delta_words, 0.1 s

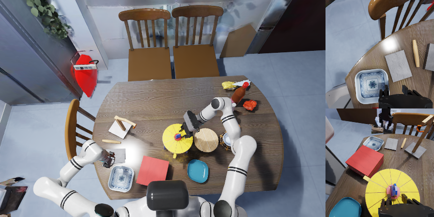R 97 1061 326, -47 87 -17, -33 0 94, 33. L -316 1132 183, 0 100 0, 28 0 96, 42. Camera 1302, -2 91 41, 100 2 0

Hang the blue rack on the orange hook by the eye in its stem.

R left 11 down 19 near 3 tipaway 0 close 1 L right 0 open 1
